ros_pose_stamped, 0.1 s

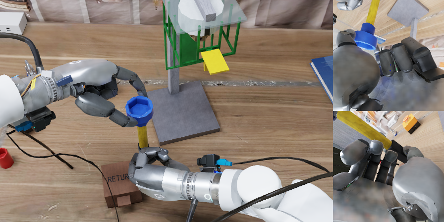R 432 83 159, 90 39 -20, 39 -92 -4, 19, tips -45 -145 237, -46 -176 237, -11 -127 172, 11 -127 167, 23 -134 139. L 431 95 315, -8 -49 -87, 99 -16 0, 47, tips -76 137 221, -77 198 222, -32 148 128, -13 150 125, 2 166 111. Camera -5 -6 892, 60 6 -80, 7 -100 -2
right_pose: {position: {x: 0.4318, y: 0.0834, z: 0.1591}, orientation: {x: -0.762, y: -0.143, z: -0.615, w: 0.141}}
right_gripper: {position: 0.0190}
right_thumb: {thumb_x: -0.0449, thumb_y: -0.1453, thumb_z: 0.2368}
right_index: {index_x: -0.0456, index_y: -0.1757, index_z: 0.2373}
right_middle: {middle_x: -0.0108, middle_y: -0.1274, middle_z: 0.1724}
right_ring: {ring_x: 0.0107, ring_y: -0.1266, ring_z: 0.1666}
right_little: {little_x: 0.0228, little_y: -0.1341, little_z: 0.1395}
left_pose: {position: {x: 0.4309, y: 0.0945, z: 0.3147}, orientation: {x: 0.737, y: 0.624, z: -0.197, w: 0.168}}
left_gripper: {position: 0.0473}
left_thumb: {thumb_x: -0.0763, thumb_y: 0.1370, thumb_z: 0.2208}
left_index: {index_x: -0.0775, index_y: 0.1984, index_z: 0.2217}
left_middle: {middle_x: -0.0322, middle_y: 0.1484, middle_z: 0.1275}
left_ring: {ring_x: -0.0128, ring_y: 0.1504, ring_z: 0.1251}
left_little: {little_x: 0.0019, little_y: 0.1659, little_z: 0.1114}

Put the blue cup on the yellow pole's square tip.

right_pose: {position: {x: 0.4315, y: 0.0835, z: 0.1592}, orientation: {x: -0.763, y: -0.143, z: -0.615, w: 0.142}}
right_gripper: {position: 0.0000}
right_thumb: {thumb_x: -0.0452, thumb_y: -0.1447, thumb_z: 0.2370}
right_index: {index_x: -0.0455, index_y: -0.1755, index_z: 0.2373}
right_middle: {middle_x: -0.0108, middle_y: -0.1274, middle_z: 0.1725}
left_pose: {position: {x: 0.4304, y: 0.0948, z: 0.3143}, orientation: {x: 0.737, y: 0.624, z: -0.197, w: 0.168}}
left_gripper: {position: 0.0283}
left_index: {index_x: -0.0774, index_y: 0.1983, index_z: 0.2218}
